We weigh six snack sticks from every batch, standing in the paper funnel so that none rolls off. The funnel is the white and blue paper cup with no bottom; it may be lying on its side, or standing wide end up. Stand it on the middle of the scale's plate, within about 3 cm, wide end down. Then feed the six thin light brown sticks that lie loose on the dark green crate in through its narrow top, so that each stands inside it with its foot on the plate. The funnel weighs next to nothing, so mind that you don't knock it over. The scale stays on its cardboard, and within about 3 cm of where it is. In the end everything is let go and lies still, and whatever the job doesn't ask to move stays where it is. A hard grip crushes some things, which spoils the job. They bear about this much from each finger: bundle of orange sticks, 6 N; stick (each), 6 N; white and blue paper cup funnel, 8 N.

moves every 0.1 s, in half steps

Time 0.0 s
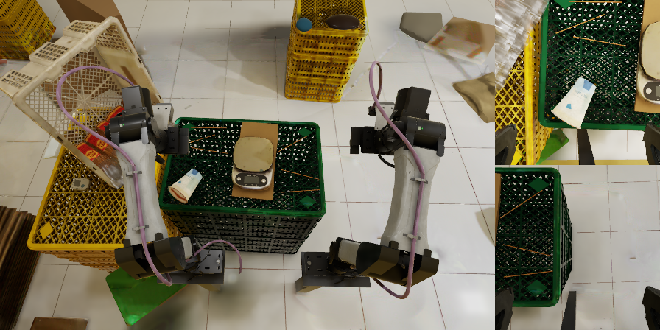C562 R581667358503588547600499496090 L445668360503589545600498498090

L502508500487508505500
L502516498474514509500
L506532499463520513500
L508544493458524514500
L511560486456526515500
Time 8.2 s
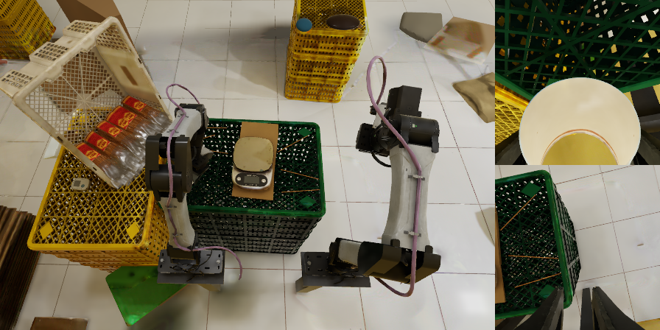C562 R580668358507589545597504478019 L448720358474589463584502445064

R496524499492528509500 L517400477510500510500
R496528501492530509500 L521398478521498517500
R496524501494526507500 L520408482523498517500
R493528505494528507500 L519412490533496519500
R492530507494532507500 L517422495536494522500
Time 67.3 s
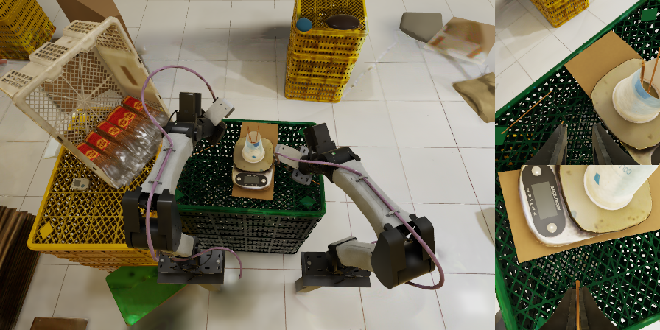C562 R530703358459584535535479591002 L478690391542570558572513432018

R474406536528524551500 L467580520470516528500
R474404537528524551500 L466582517469516530500
R475402540530524553500 L466584517469514530500
R477398540532524554500 L464582515467514530500
R479394543534524552500 L463582513467512530500
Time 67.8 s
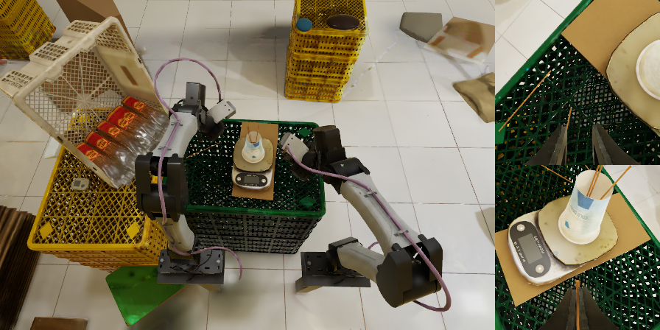C562 R527694362448569551554480582002 L475703397534584543564513424018

R479392543534524552500 L461578508467512532500
R478388545536524552500 L462576504465512532500
R479388543536524552500 L465572501463512531500
R483386543538526553500 L468570495463514531500
R483384543538528551500 L472566486461514531500
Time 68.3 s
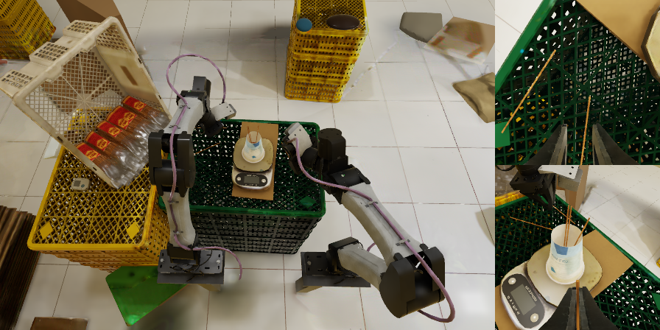C562 R525684369443545568572489568002 L469718405518595525555511417018

R485384542538528551500 L476560479461514531500
R491394533535522540500 L483542474469510522500
R495398532532518533500 L488532469472508519500
R498404530529514527500 L488522467475506513500
R497412526526512522500 L490520471477504512500
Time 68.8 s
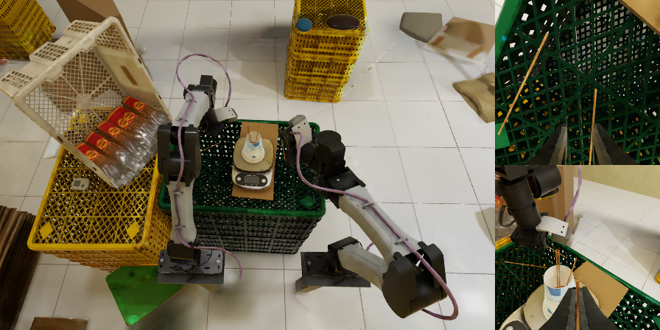C562 R523676373444529578580495559002 L468723406507599514550509414018

R495420523523508519500 L492520470478504510500
R494422521521508517500 L492520468478504510500
R494420519523506517500 L495520473480504508500
R494414519523506517500 L495518473480504508500
R494410519525506515500 L495520473480502506500
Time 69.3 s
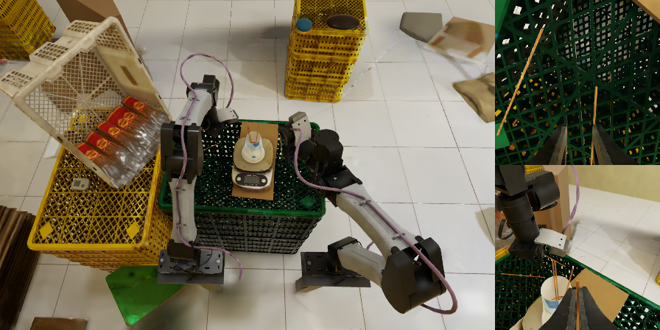C562 R522674376446525580583499556002 L467725406503599510547507412018

R494412517525506515500 L495518473482502507500
R495418513524504513500 L495516473483502505500
R498422510522504511500 L495512474485502503500
R498426508520502510500 L495512474485500501500
R496426507521502508500 L497512475485500501500
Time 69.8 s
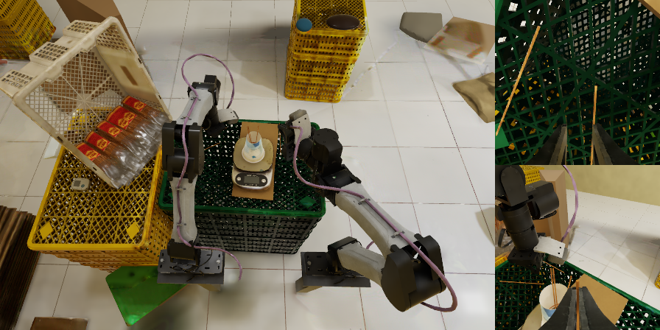C562 R522672377447522582584500554002 L467725406501600508547506412018

R496426507521502508500 L497512475485500501500
R497436505519500508500 L496510479487500501500
R500460502513500505500 L497506485492500500500
R502482498505500503500 L498502491
R502492498
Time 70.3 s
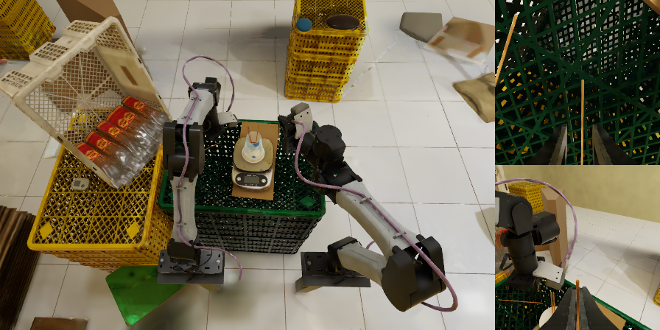C562 R521664378447513584584499554002 L467727403500600502546501411018

R502496498
R502496498
hold
hold
hold
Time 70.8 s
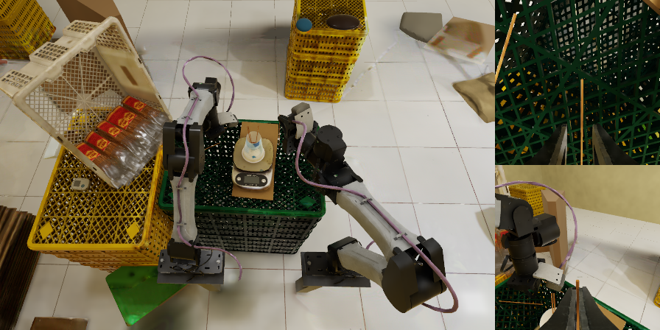C562 R521663378447513584584499554002 L467727403500600502546501411018

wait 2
R474498515 L506510501
R449496530 L510520500
R441498539 L510526500
R435506546 L509536496
R439508549 L509540498
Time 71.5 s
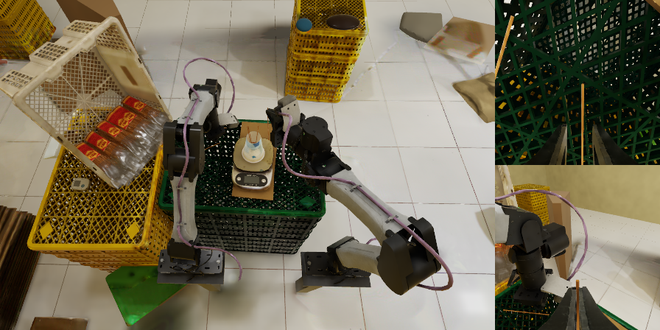C562 R513661382445513582583499556002 L467728403500600502546502411018

R444504545 L509538498
R446522542 L508538500
R449542540500506500500 L506536499
R458544534 L506530499
R476562519 L506528499
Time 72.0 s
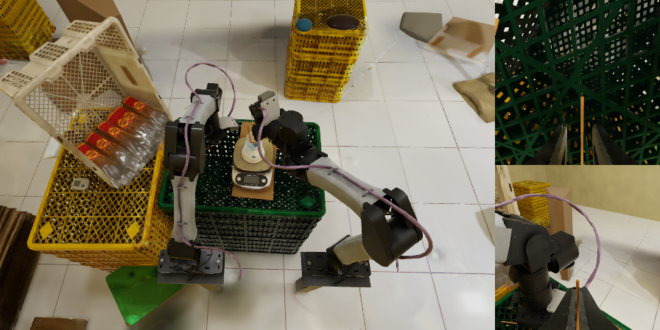C562 R500667390445515582583499556002 L467733403500600502546502411018

R494568507 L507524497
R502568500504504503500 L505522497
R503596496 L505524495
R503598495 L505522495
R504590493 L506522493
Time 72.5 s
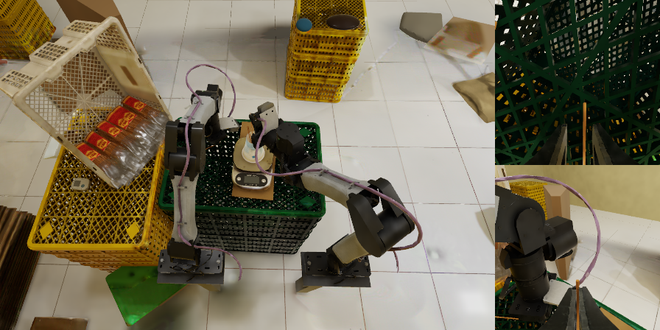C562 R501679390446513583584499554002 L467735403500600503546503411018

R501564494 L506520493
R501552494 L506520493
R501546494 L505518495
R504556493 L505518495
R502562492 L506518493
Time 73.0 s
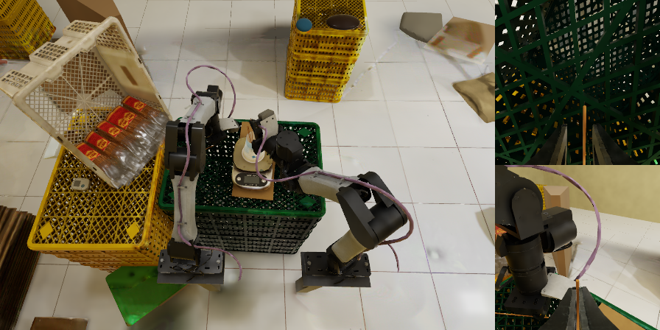C562 R501684390446510584584499554002 L467736403500600503546503411018

R504558493 L505516495
R504552493 L506516493
R504550493 L505514495
R504552493495502497500 L503510496
R504554491495502495500 L502506500
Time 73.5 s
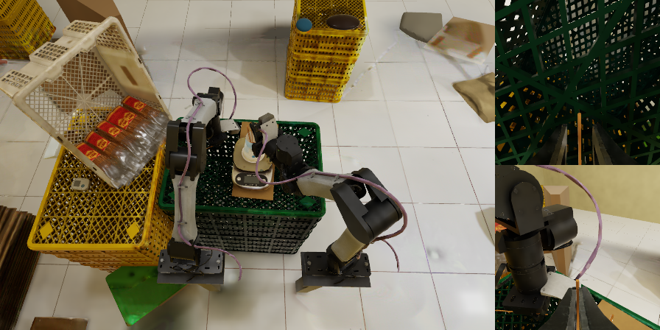C562 R501687390446510584584499554002 L468738403500600502546502411018

R504550491493500494500 L502504500
R502546490493500494500
R502540492495500495500 L502504498
R502540492495500495500 L500504498
R502542492493500494500 L500504498
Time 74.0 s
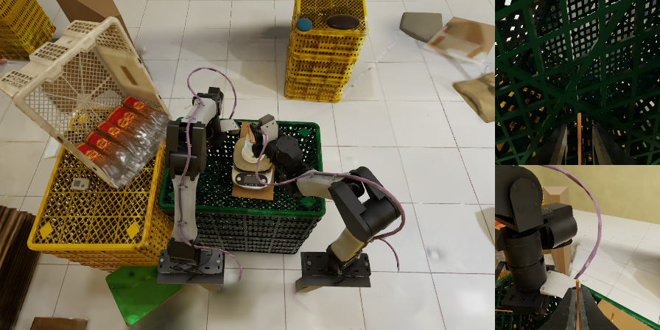C562 R501688390446509584584499554002 L468738403500600502546502411018

R502542492493500494500 L500504498
R502538492493500494500 L500504498
R501522496 L500504498
R500506498 L500504498
L500504498
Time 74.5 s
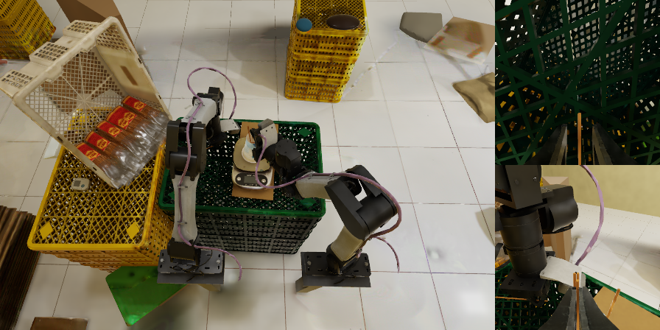C562 R501694389446513583584499554002 L468738403500600502546502411018

L500504498
L500504498
L500504498
L500504498
R500500500500500500510 L500502498
R500500500500500500510 L500500498
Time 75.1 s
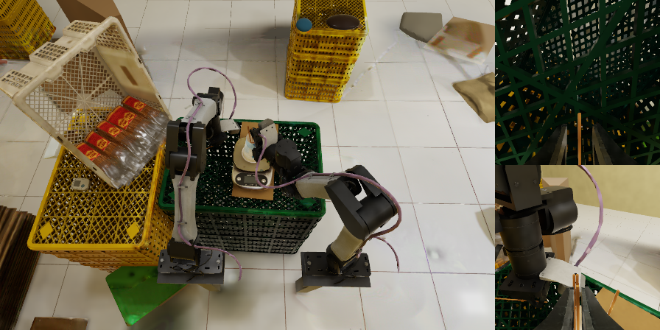C562 R501694389447513584584499554005 L468738403500600502546502411018

R500500500500500500506 L500500498500500500487
L500500498500500500487
L498500502502500500494
hold
hold
